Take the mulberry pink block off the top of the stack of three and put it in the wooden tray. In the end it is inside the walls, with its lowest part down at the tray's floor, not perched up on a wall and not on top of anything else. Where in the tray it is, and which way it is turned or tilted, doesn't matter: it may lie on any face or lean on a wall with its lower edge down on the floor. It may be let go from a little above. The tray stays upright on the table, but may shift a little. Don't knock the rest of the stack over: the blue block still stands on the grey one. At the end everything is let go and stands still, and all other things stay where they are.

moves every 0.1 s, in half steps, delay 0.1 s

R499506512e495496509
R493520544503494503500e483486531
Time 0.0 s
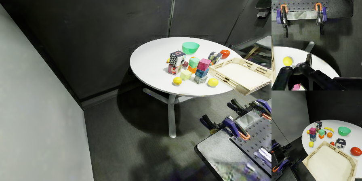C545 R593530342497598481407490464088e654456252

R488546593507488506500e466472567
R489578643508482508500e444460610
R497614685509476505500e425456651
R511646714512470501500e408462687
R526670727512466497500e401476712
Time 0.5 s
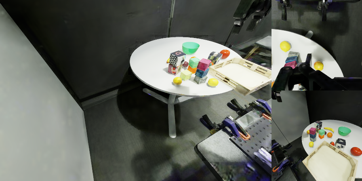C545 R590541361493599489411488456088e649452263

R522626668507474495500e424488665
R531632659508474492500e427506666
R538632656512470493500e433520656
R549636651516468491500e438532652
R555628629513472490500e447536637
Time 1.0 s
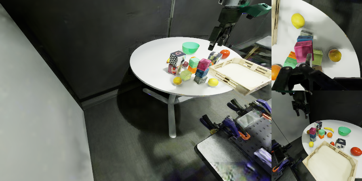C545 R596570391495600495420493441088e636451292

R545598596509478490500e461532605
R526554563506484493500e476522565
R511516541505490496500
R505492526504492498500
R504484520504494498500
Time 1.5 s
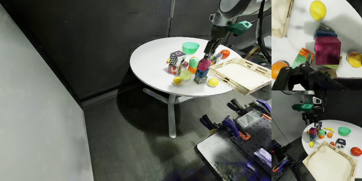C545 R602586403499600499425499434088e629455309

R506486515
R507488512
R507490510
R507490510
R507490510
R507490510
R507490510
R506490508
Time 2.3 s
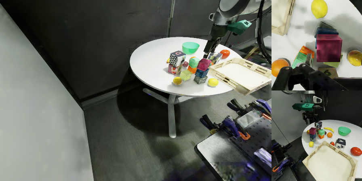C545 R601586405499600500426499433088e629455309

R507492506
R505494502
R504496498
R504498498
R503498497
R503498497
R503498497
R503498497
R503498497
R503498497
R503498497
R503498497
R501498497
R501498497
R499498498
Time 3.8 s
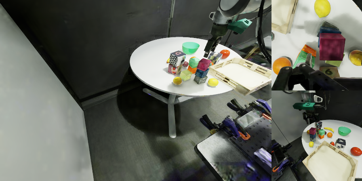C545 R602585406500600500427500432088e629456309

R499498498
R498514501
R498532505
R499550507
R499566507
R498558510
R496558511
R493554510
R491550510
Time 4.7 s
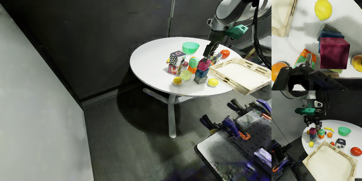C545 R603592406501600499427500431088e628457313

R491540509
R490536507
R490532507
R490532507502504504500
R490534507502504504500
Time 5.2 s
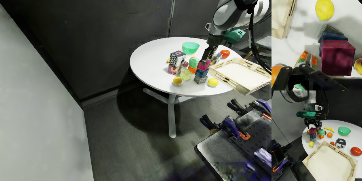C545 R604597406502600499428501431088e626459316

R490536507502504505500
R488534507502504505500
R488528507502504505500
R488522507502504505500
R488516507502504505500
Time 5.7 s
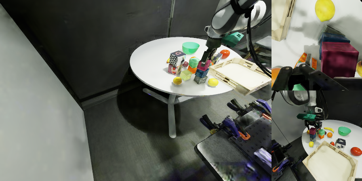C545 R604601406502600499427501431088e625460318

R488514507502502505500
R488514507502502505500
R488514507502502505500
R488514507502504505500
R488514507502504505500
R492512506
R493510505
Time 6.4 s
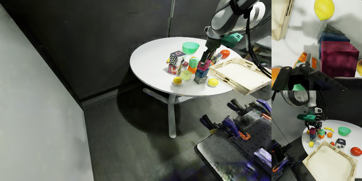C545 R603601406501600499427500432088e625461319

R493510505
R493510505
R493510505
R493510505
R493510505
R495508504
R496506502
hold
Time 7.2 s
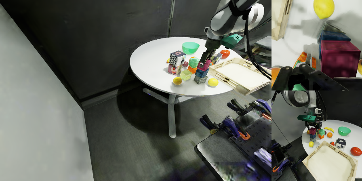C545 R603602407500600500426500432088e625461320

hold
hold
hold
R498498501500500500460
R498498501500500500460
R498498501500500500460
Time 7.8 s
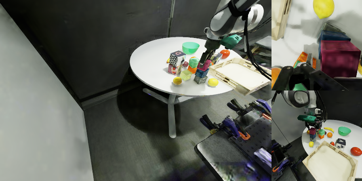C545 R602603407500600500426500432081e625461320

R501498502500500500460
R501496502500500500460
R501496502500500500460
R500498500500500500460
R502498499500500500460
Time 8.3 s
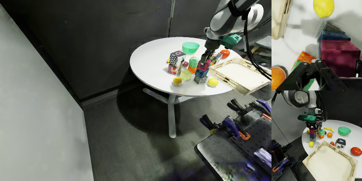C545 R602603407500600500426500432049e625461320

R504482498500500500460
R506466499
R520448500
R534434498
R554434494
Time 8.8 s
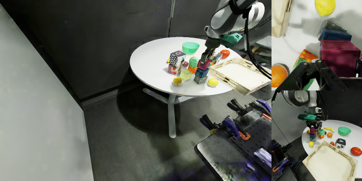C545 R603600408499600501426500432049e626461319

R568440492
R586456491
R596472486
R602482483
R576488479
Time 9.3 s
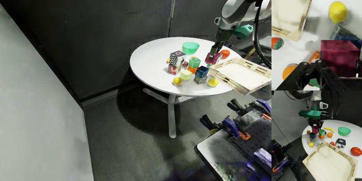C545 R615593411499600502426500433049e630458315

R574494478
R574498478
R585504480
R566502482
R568508485
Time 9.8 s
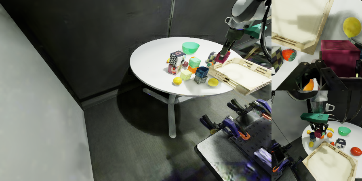C545 R631594411500600501426500432049e634458316

R569516489
R580524493
R563522494
R566532495
R567538499
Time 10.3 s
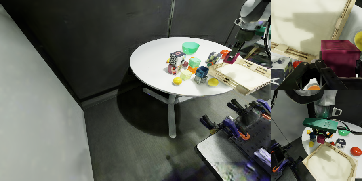C545 R644596410499600500426499432049e637459318

R575544502
R559534500
R559540505
R559546509
R567556512
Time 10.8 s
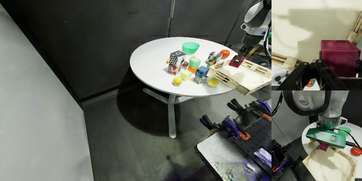C545 R656603410499600500426499433049e639461323

R552546510
R551556510
R542558512
R539560513
R536558512
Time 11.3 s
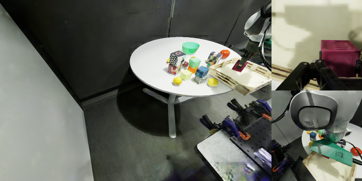C545 R666613410499600500426499433049e642466330

R529552511
R521544513
R514534511
R511526510
R509520509
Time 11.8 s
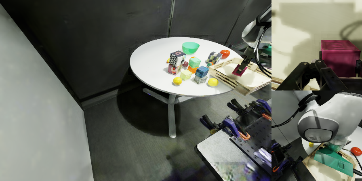C545 R671622410500600499426499433049e644472336

R509516509
R508516508
R508516508
R508516508
R505512507
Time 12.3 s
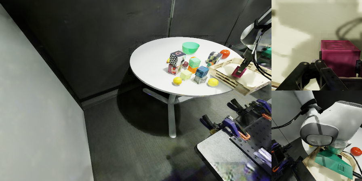C545 R672626411500600499426499432049e645474338

R503508507
R501502506
R501500506
R501498506
R502498505
R502498505
R502500505
R502500504
R502500504
R500500504
R500500504
R502500504
R502500504
R502498504502500499540
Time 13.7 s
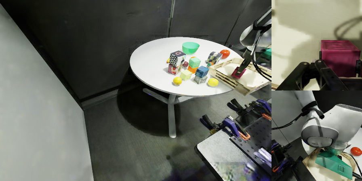C545 R672627411500600499426499432049e645475339

R502496504502500499540
R502490504502500499540
R502484504500500500531
R501460502500500500522
R501438502500500500513
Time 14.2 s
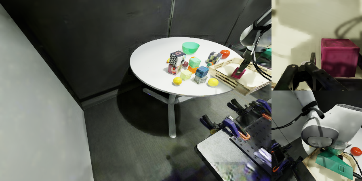C545 R672627412500600500426500432080e645475339

R501418497
R499404492
R498400486
R496404480
R496430476495500498500
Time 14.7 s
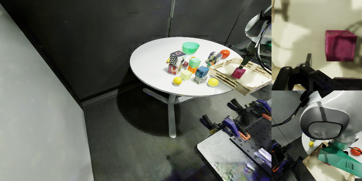C545 R673615415499600502427500432088e645470334

R494456472494502496500
R495478469494502496500
R496490471494502496500
R497492473494502496500
R498490475494502496500
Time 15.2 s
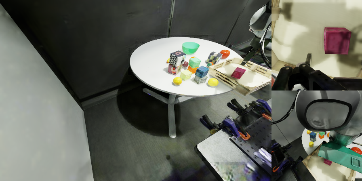C545 R673609415498600502427500432088e644467330

R498488477496502495500
R499488478496502495500
R499488478496502495500
R499488478496502495500
R499488478496502495500
R499488478496502495500
R496488482
R495488485
R498492490
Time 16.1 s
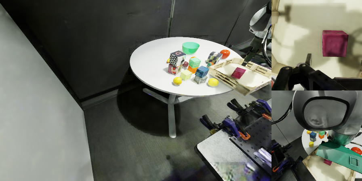C545 R673609413500600501427501432088e644466329

R499494494
R502498495
hold
hold
hold
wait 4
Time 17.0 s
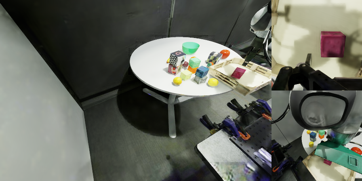C545 R673608412500600500427500432088e643465328

hold
hold
hold
hold
hold
